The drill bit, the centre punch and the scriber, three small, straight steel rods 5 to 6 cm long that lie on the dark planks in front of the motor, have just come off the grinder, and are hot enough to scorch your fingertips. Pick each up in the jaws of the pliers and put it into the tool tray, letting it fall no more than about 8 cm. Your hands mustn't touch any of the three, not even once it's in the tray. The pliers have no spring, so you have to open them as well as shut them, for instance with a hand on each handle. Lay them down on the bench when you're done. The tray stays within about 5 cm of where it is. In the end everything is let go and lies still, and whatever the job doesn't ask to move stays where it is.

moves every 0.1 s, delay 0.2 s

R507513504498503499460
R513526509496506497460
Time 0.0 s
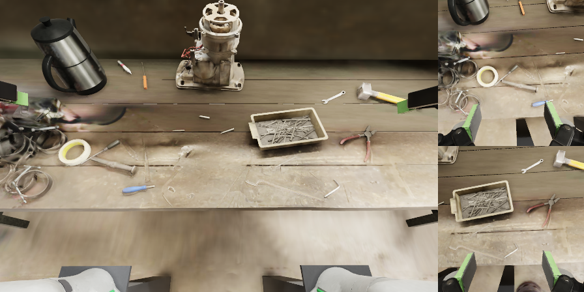C560 R600581318500587548600502498088e582536169 L395576320500586551600501498087e411537169

R518532512495508496460
R524539515493509495465
R527541516493510495481
R528542517492511495487
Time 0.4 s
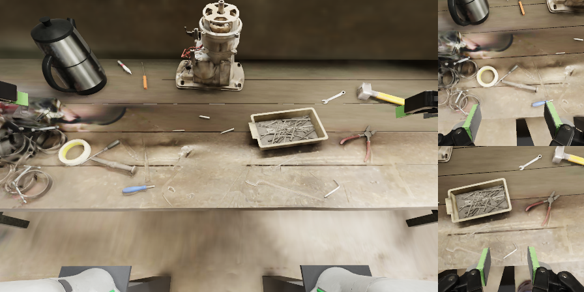C560 R602588320502589546600501494047e581532173 L395576320500586551600501498087e411537169

R522530513494508495500
R522530513494508495500
R523531513494508496500
R526535515494509496500
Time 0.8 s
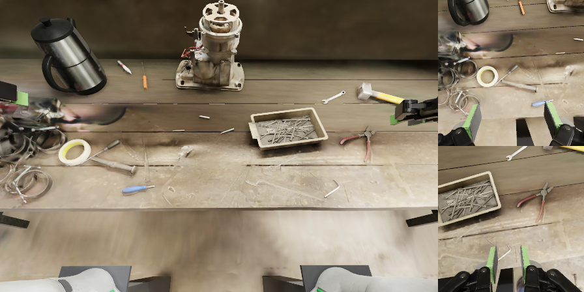C560 R608601325508592539599498485034e579523185 L395576320500586551600501498087e411537169

R522527512495507496500
R523530513495506496500
R524531514494506497500
R527534516494507497500
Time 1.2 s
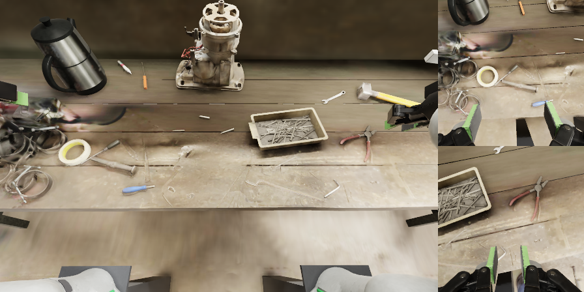C560 R613609327511593534598496480034e579518194 L395576320500586551600501498087e411537169

R529538519494508498500
R530540521493508498500
R529542522493507499500
R523529518495505499500
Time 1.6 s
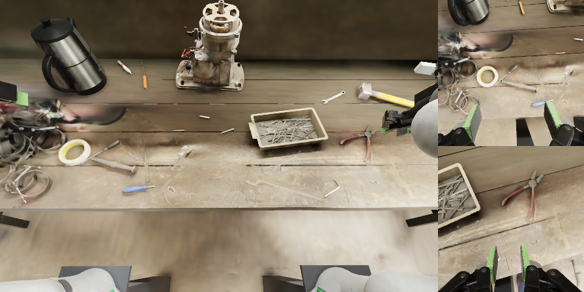C560 R620622330514595528596494473034e581512209 L395576320500586551600501498087e411537169

R523529518495505499500
R524530518495505499500
R527534518495505500500
R522526515497504500500
